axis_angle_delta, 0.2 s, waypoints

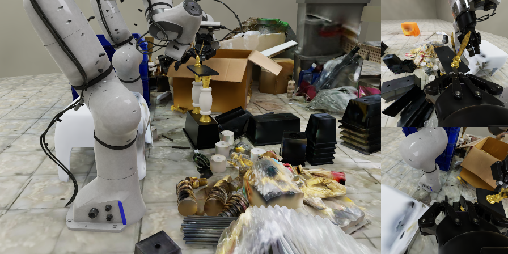R 183 157 318, -18 69 -70, 94 33 9, 44. L 321 244 329, -22 -87 -44, -97 23 2, 0. Camera 113 -1140 575, 11 92 -37, 99 -12 0

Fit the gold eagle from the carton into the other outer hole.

right position: -1.6 2.0 -3.4; rotation: 0.39 -0.05 -0.92 3.0; gripper: 4.4
left position: 0.5 0.1 -1.1; rotation: -0.61 -0.43 -0.66 1.8; gripper: 0.0
